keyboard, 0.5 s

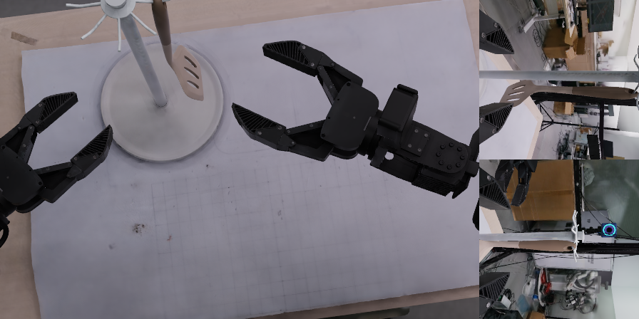R 13 756 257, -89 11 45, 45 0 89, 79. L -201 855 234, 67 18 72, 73 0 -68, 65. Camera 1092, 0 98 20, 100 0 0

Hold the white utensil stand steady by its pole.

-
